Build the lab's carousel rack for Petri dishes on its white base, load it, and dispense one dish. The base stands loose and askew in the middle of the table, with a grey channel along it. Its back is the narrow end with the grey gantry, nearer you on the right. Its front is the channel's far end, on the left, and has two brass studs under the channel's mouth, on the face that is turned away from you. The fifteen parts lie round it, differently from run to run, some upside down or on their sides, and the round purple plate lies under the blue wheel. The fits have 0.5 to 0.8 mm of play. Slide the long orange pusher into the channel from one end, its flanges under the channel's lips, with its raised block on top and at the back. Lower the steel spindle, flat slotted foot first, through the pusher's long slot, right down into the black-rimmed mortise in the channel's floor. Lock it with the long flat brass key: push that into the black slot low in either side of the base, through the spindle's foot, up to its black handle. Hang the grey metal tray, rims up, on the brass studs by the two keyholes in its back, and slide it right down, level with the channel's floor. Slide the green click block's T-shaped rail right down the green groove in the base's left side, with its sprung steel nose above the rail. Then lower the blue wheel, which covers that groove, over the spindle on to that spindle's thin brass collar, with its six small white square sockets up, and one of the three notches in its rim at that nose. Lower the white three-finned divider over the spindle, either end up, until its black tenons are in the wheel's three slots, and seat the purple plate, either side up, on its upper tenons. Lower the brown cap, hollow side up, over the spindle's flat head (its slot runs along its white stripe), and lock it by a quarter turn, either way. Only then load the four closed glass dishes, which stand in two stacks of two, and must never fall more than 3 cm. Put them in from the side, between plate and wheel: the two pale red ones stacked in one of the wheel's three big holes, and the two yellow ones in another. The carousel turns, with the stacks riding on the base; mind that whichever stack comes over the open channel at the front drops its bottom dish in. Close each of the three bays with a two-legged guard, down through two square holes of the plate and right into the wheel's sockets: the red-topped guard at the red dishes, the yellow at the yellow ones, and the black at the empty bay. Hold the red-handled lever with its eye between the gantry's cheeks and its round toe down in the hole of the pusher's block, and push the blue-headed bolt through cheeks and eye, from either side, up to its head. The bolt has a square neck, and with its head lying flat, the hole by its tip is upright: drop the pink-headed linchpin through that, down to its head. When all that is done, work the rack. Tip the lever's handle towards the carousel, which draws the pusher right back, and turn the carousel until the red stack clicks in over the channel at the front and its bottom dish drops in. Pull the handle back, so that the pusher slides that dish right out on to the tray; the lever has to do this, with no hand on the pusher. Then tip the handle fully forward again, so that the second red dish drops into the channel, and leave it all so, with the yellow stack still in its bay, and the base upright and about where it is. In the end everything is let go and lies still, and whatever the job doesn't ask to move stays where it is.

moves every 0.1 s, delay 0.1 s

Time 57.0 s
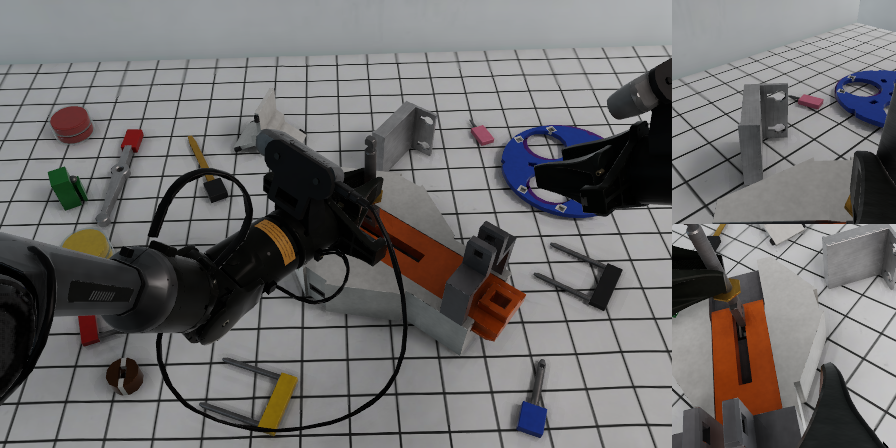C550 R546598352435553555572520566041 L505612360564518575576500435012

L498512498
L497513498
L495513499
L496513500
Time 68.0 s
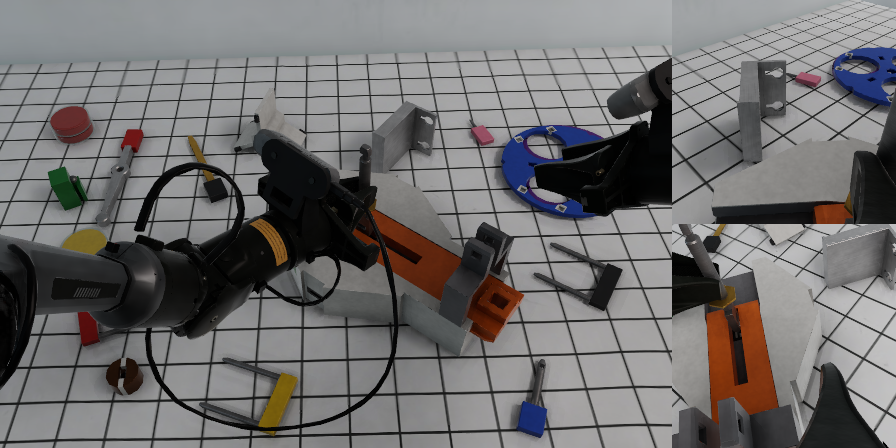C550 R546598352435553555572520566041 L504614359564526572575500433012

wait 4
L500502499
L499505499
L499505499
L499504499
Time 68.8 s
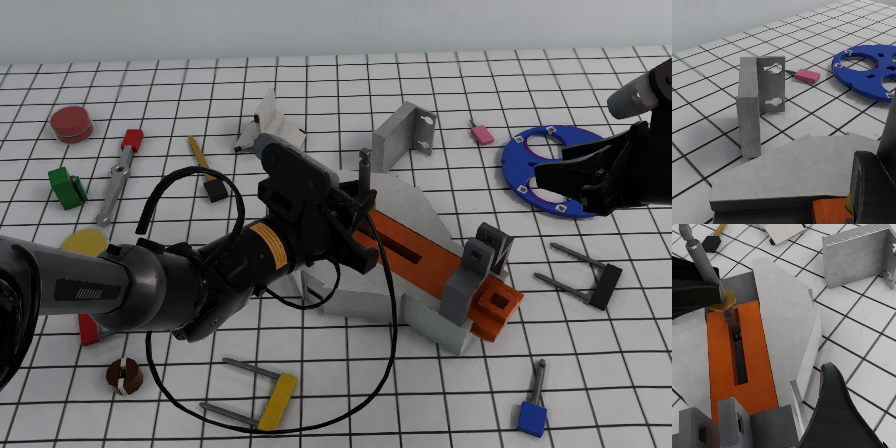C550 R546598352435553555572520566041 L504616358565526572574500433012

L498502501
L498501502
L499501502
L500501503
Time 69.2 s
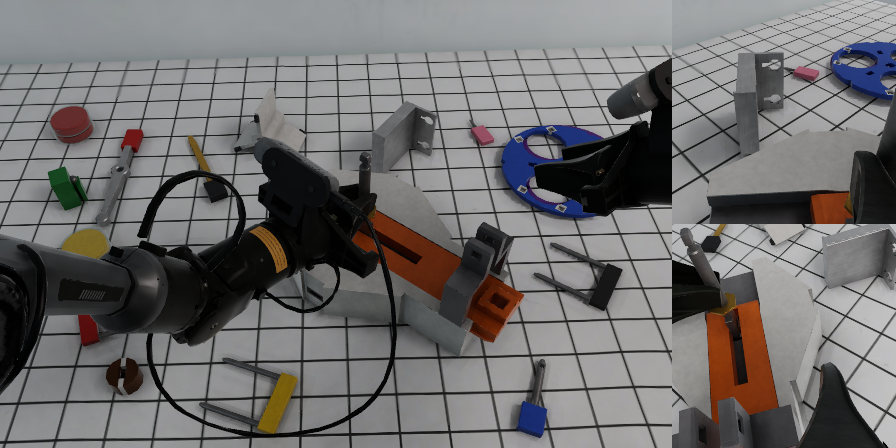C550 R546598352435553555572520566041 L504616358565526572574500433012

L500502502
L500502500
L499504501
L499506501
L499506501
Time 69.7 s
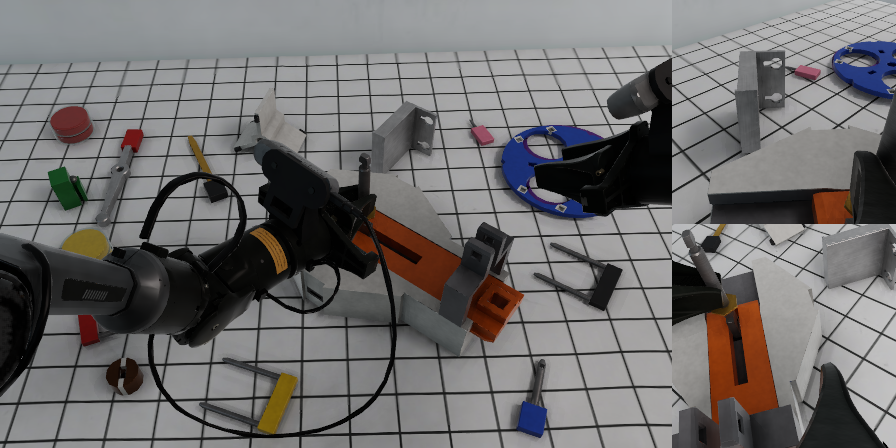C550 R546598352435553555572520566041 L504617359565525572574500433012

L499504501
L499503501
L499503500
L499502500
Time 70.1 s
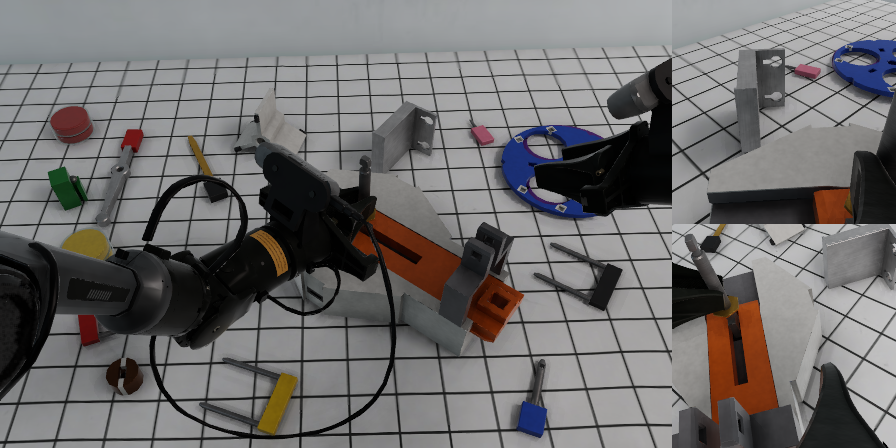C550 R546598352435553555572520566041 L504618359565525572574500433012

L499502501
L499502501
L499502500
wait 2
L499506500
L499510500
L500512500
L500509500
L500508500
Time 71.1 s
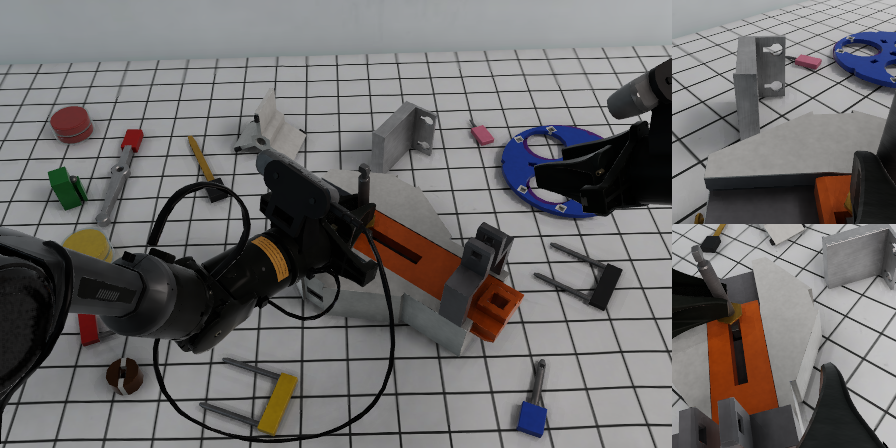C550 R546598352435553555572520566041 L503621359565526572574499433012

L500507500
L500505500
L500504500
L500504500
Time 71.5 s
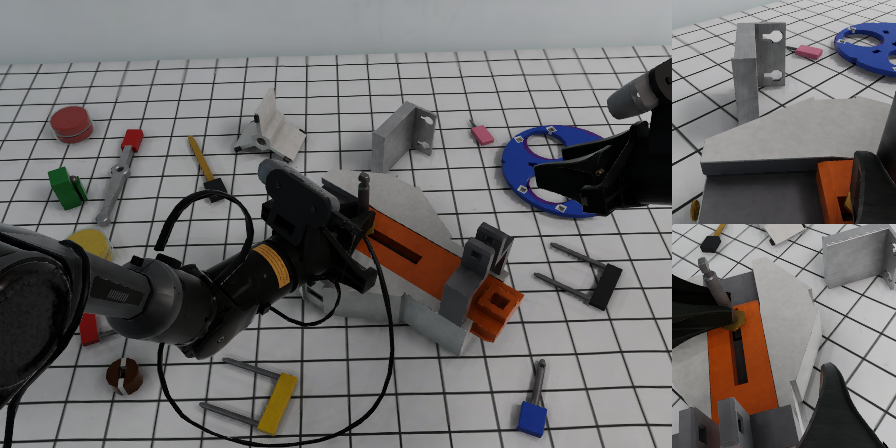C550 R546598352435553555572520566041 L503624359565526572574499433012

L500503500
L500503500
L500503500
L500503500
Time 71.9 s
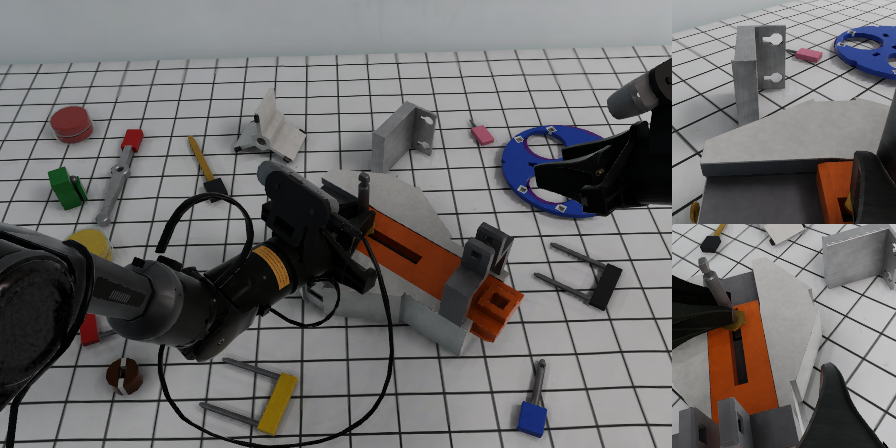C550 R546598352435553555572520566041 L504624359565525572574499433012

L500503500
L500503500
L500503500
L500503500
L500503499
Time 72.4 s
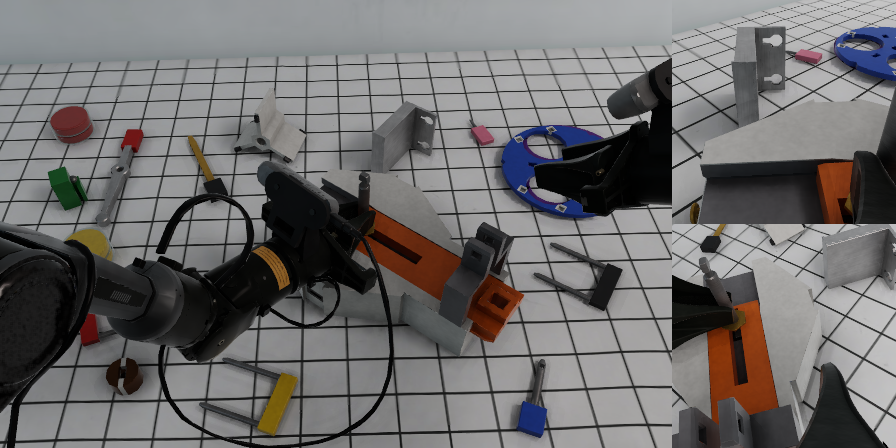C550 R546598352435553555572520566041 L504624359565525572574500433012

L500502500
L499502500
L499502499
L500502499
L500502500499500500514
L500502500499500500512
L500501500500500500508
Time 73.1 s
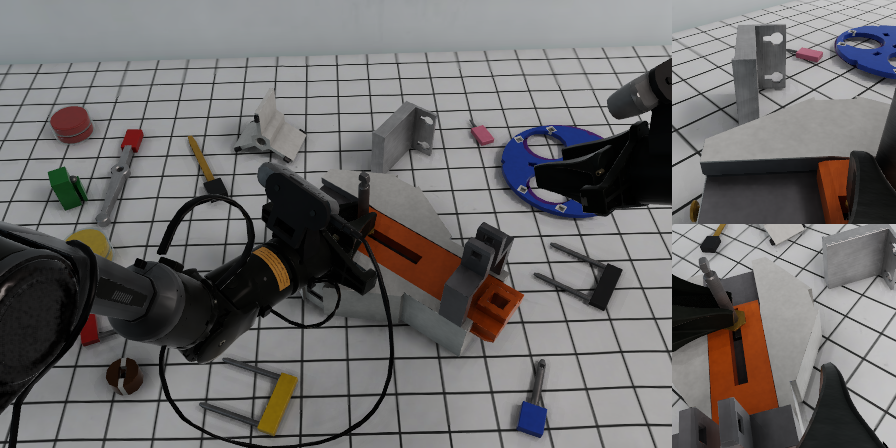C550 R546598352435553555572520566041 L503626359564526572575499433023

L500496500
L500494500
L501495500
L492492491
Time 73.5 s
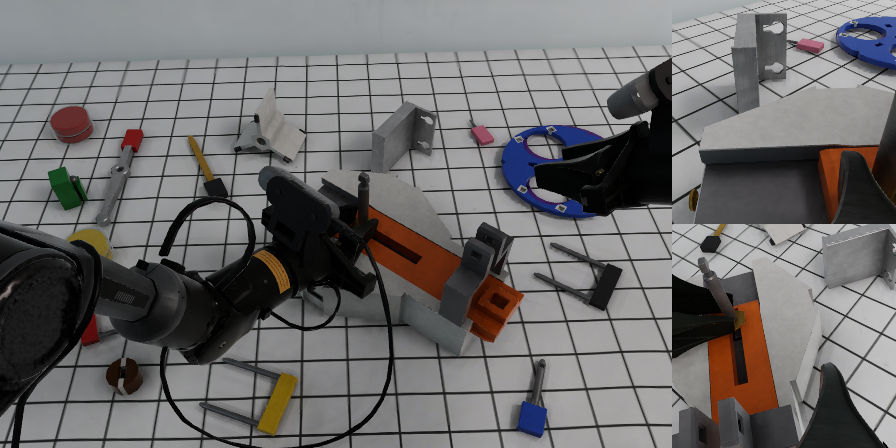C550 R546598352435553555572520566041 L503626359564527572575500433023

L483489482
L477488476497499501500
L475489475493498503500
L480493482487495506500
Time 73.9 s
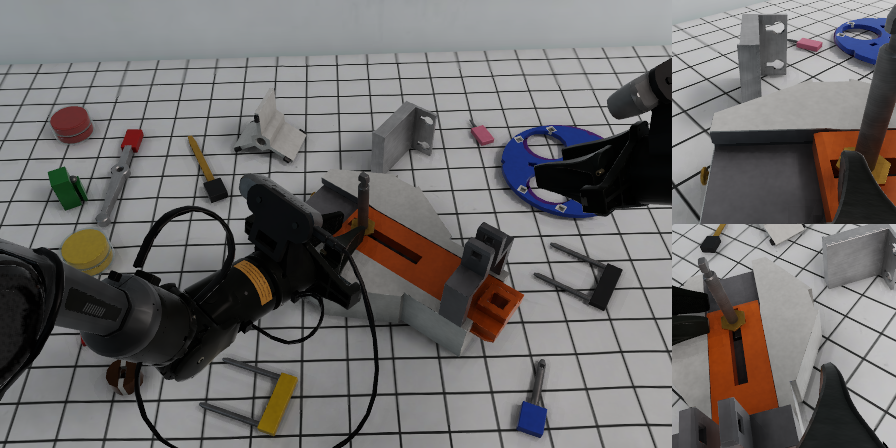C550 R546598352435553555572520566041 L498622352563528572575499434023

L484498489482492508500
L484502496479488509506
L485502499479487509506
L484499504481485509507
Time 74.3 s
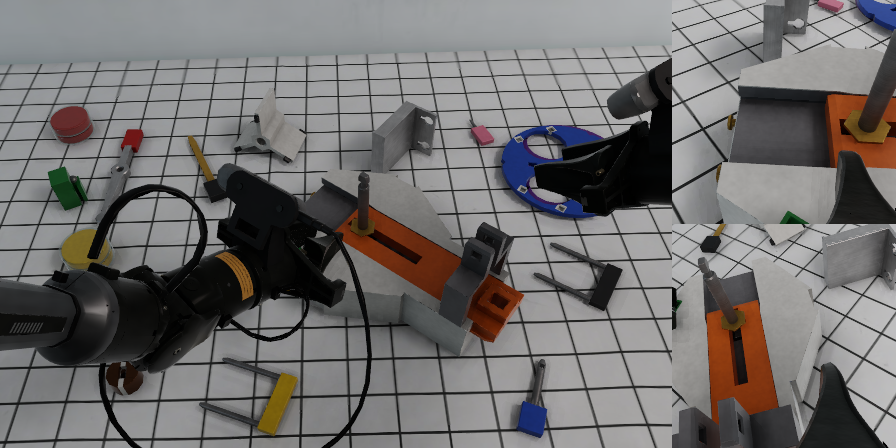C550 R546598352435553555572520566041 L492621350552548571582493444028

L481498507482484509500
L477499513484482509506
L473499518485481509500
L471500524486481510505
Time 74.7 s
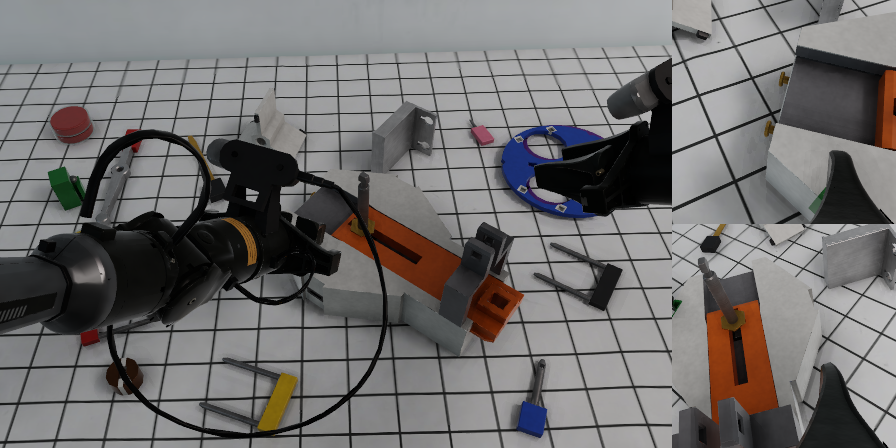C550 R546598352435553555572520566041 L485621353534565568592493461035

L469502528487479509500
L467506530487477507505
L465507531488476506500
L466507529489476505505
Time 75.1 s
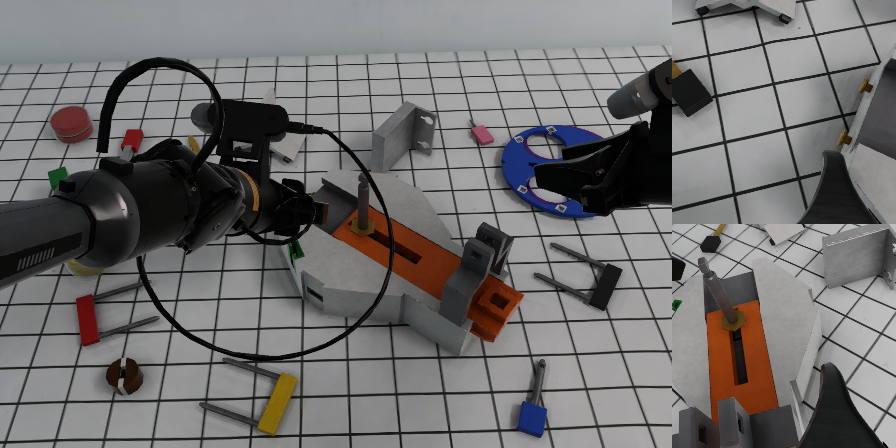C550 R546598352435553555572520566041 L478621361516574565598496481040

L468506527489476504500
L470506524490475503500
L472507521490475502500
L474508517491475501500
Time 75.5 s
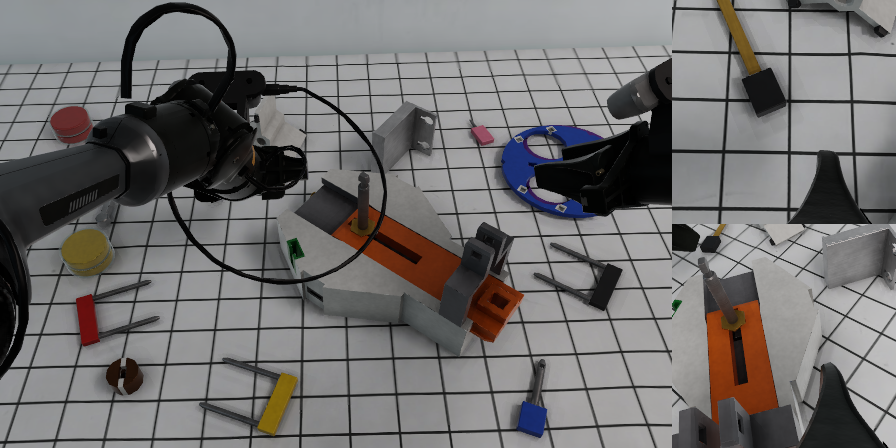C550 R546598352435553555572520566041 L468623371495582557599499510043

L476509514491475500500
L482507509494482500500
L485508506495485500500
L487509506495487500500
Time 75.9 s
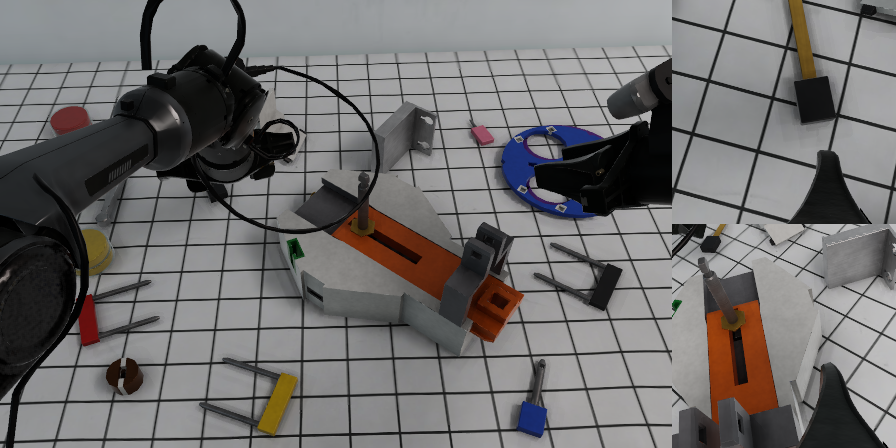C550 R546598352435553555572520566041 L463625375484586549595500531043

L488509506496487499500
L490506503497491500500
L492505502498493500500
L493505503498495500500
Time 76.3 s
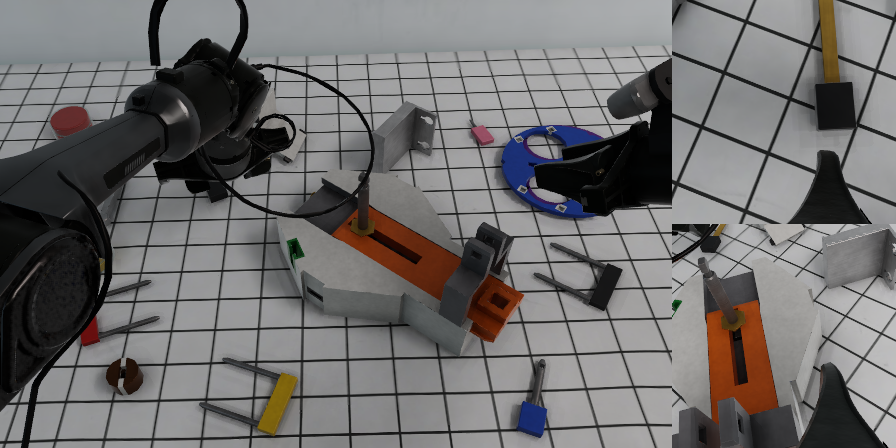C550 R546598352435553555572520566041 L461628376481588544592501539043

L493507503498495500500
L492508503498495500500
L492508503498495500500
L493505502499496501500
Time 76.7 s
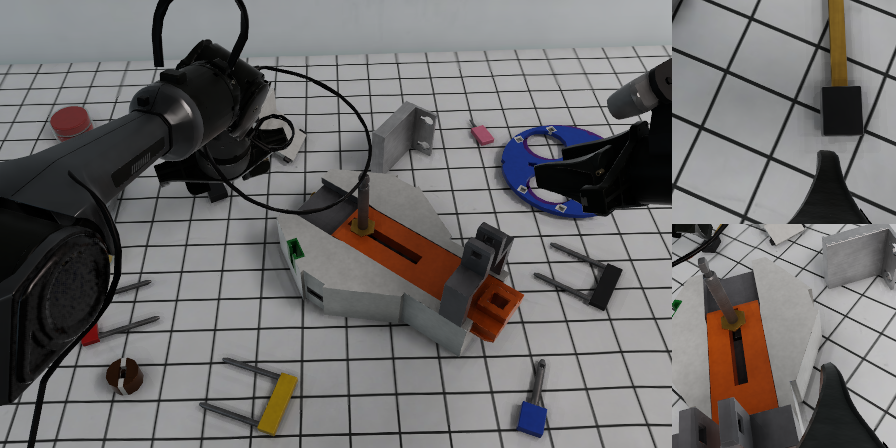C550 R546598352435553555572520566041 L460630378480588542591500543043

L494502501
L495500500
L495499500
L495499500
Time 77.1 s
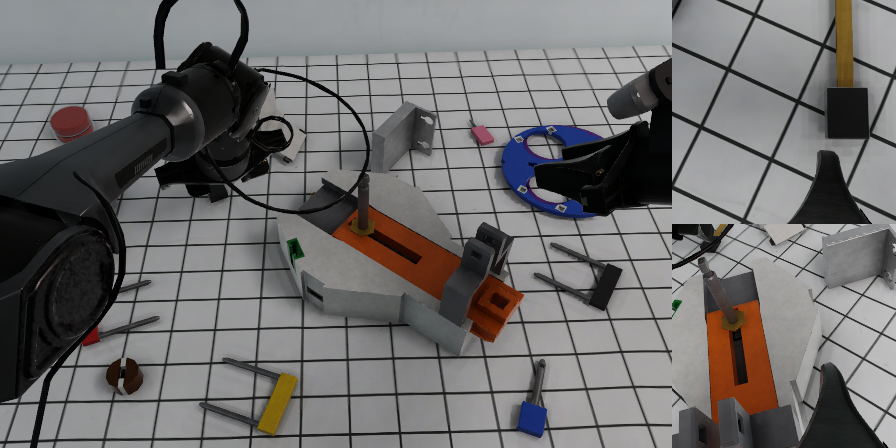C550 R546598352435553555572520566041 L460631378479588542590500544043

L495499500
L496499501
L497499501
L498500501
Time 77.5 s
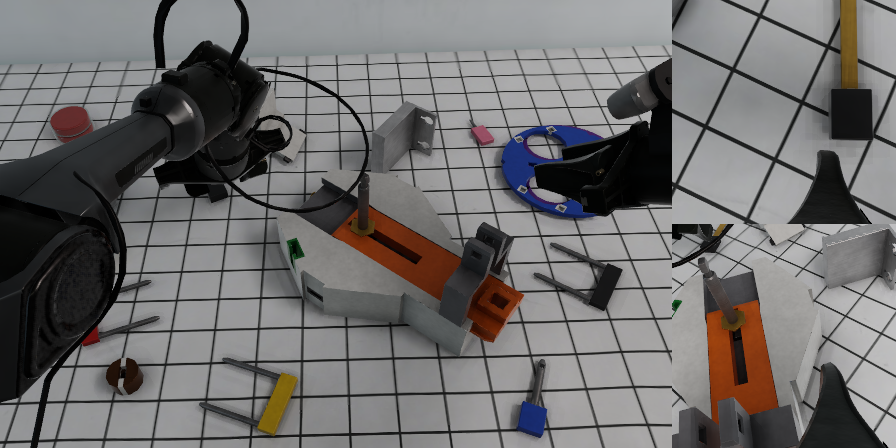C550 R546598352435553555572520566041 L459630378478588541589501545043

hold
hold
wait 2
L498508504
L495516507500501500500
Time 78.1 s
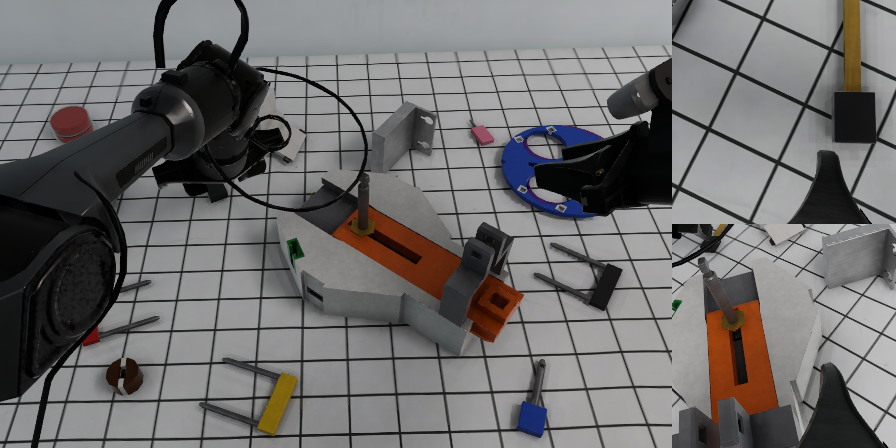C550 R546598352435553555572520566041 L459631378478588541589502545043

L496515507
L497514509
L499512509
L500511510
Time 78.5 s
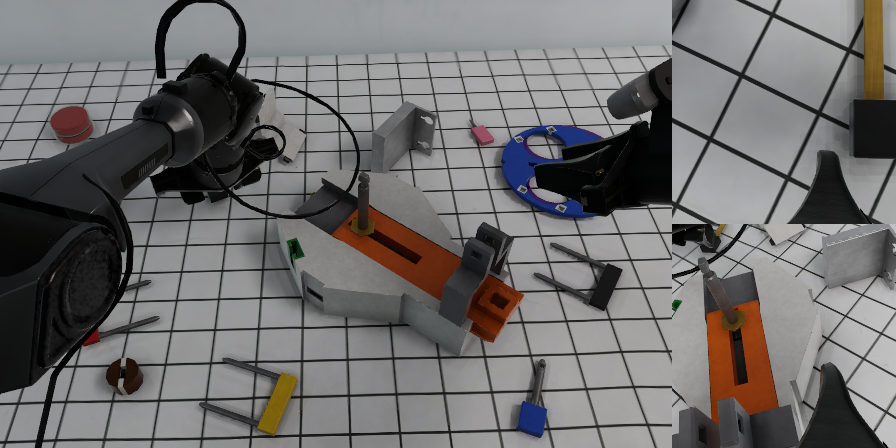C550 R546598352435553555572520566041 L457636379477589540589502546043

L500510509
L500508508
L500507508
L501504507
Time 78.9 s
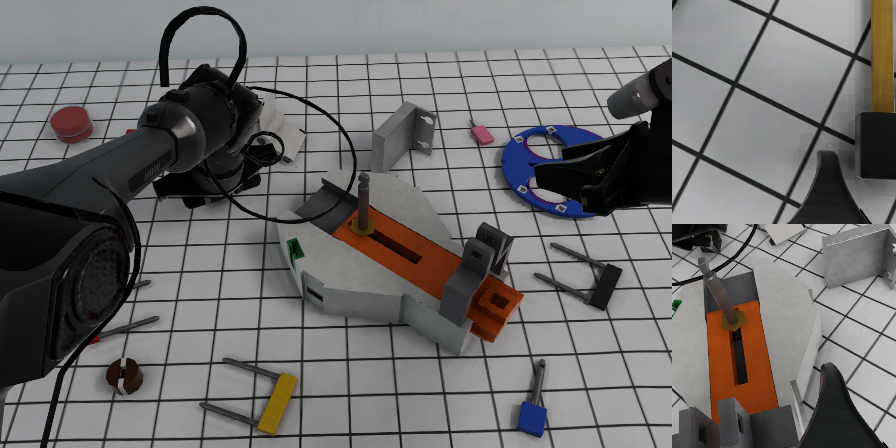C550 R546598352435553555572520566041 L456640381477589540589502546043

L501505506
L501505506
L502504505
L502502504
